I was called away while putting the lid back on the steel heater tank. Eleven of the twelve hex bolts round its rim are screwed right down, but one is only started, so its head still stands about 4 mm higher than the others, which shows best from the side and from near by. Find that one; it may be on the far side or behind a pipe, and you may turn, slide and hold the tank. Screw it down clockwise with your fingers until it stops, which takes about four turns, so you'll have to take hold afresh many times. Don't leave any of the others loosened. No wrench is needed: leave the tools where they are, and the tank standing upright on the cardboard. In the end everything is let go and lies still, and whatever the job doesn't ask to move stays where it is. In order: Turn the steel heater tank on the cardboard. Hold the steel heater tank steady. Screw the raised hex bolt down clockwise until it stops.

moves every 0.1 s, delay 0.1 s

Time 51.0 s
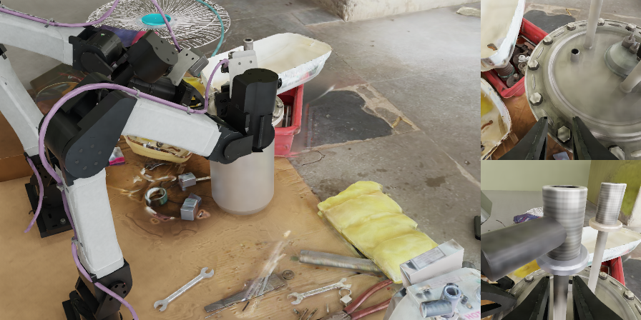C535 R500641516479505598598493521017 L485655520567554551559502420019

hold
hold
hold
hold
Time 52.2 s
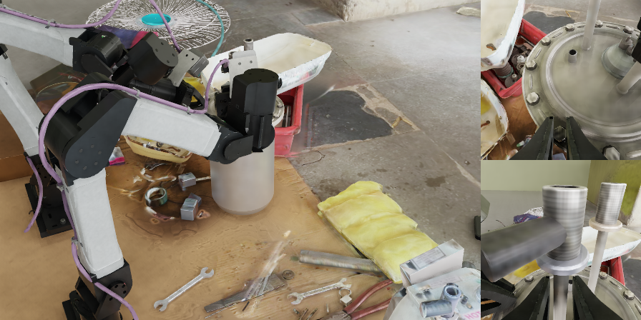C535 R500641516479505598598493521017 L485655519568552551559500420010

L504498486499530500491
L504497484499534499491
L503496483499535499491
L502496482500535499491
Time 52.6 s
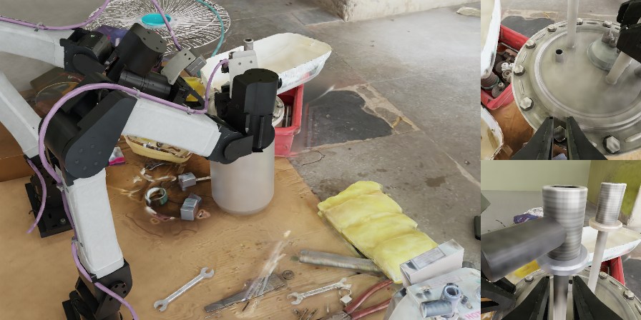C535 R500641516479505598598494521017 L486655519578552535542500409010

L502495482501535498491
L500495482501535498491
L499496482501536499491
L498496482500536499491
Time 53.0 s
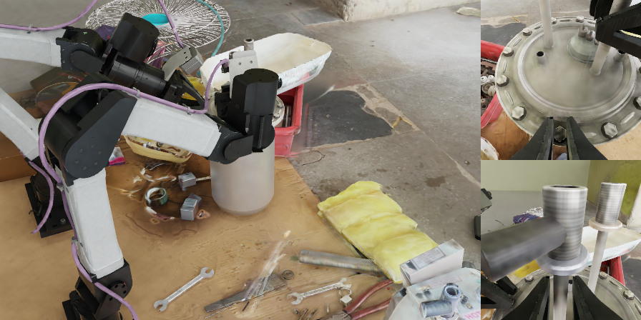C535 R500641516479505598598494521017 L486655519583552517521500402010

L496496482500536500491
L495495482500535499491
L494494483500534499491
L494493483500534498491
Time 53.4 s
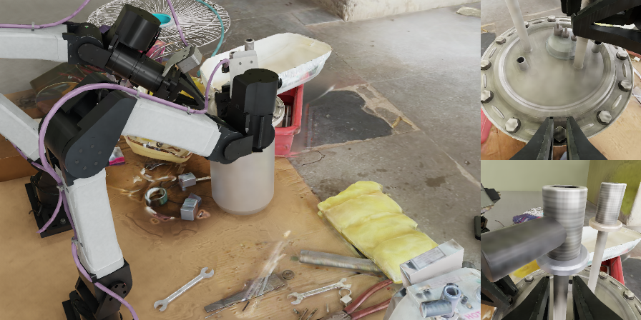C535 R501641516480505598598494520017 L486655519585552495494500400010

L493493484500534498491
L493492485500533497491
L492492486500533497491
L492491487500532496491
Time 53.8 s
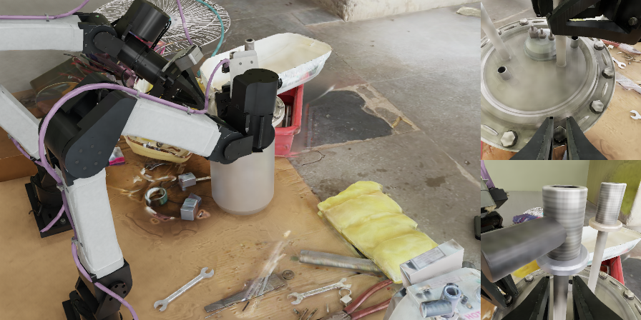C535 R501641516480505598598494520017 L486655518580553470465500406010

L492491488500531495491
R498501501 L492490489499530495491
R498501501 L492490490499530495491
R498501501 L492490491499529495491
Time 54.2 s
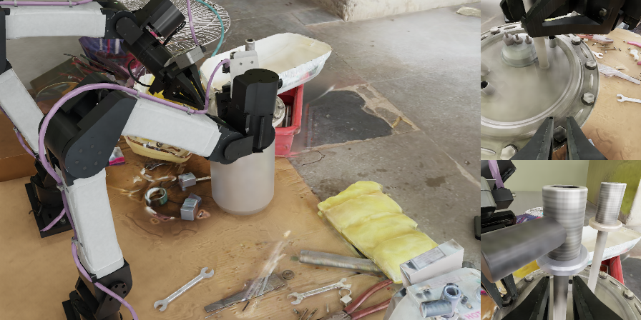C535 R501641516480505598598494520017 L486655518569553451442500418010

R497500501 L493490492498528495491
R497501501 L493490494497522495491
R497501501 L494491495497518496491
R496500501 L496489497497510496514
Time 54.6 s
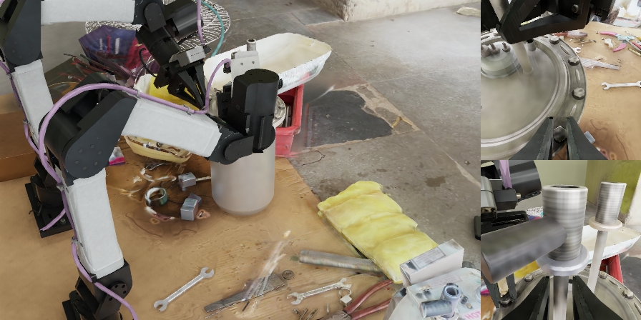C535 R501641516481505598598495519017 L486654518555553436425500434010

R496501501 L499488499498505495508
R496500501 L499489501499499497509
R496500501 L499490502500495500500
R496500502 L499489502499488500500
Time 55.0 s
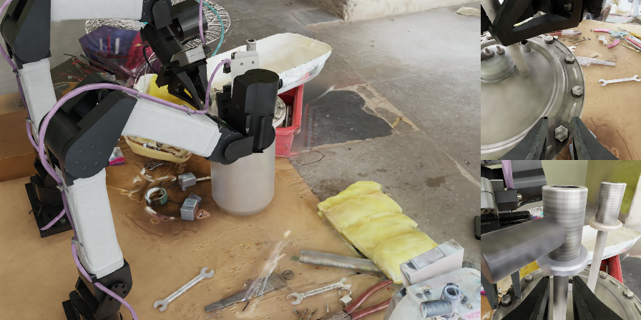C535 R501641516481505598598495519017 L486655518553554434421501438019

R496500502 L500486501498483500500
R496501501 L500486500497478498500
R497500501 L502485502496476498500
R496500502 L504488502496474497500
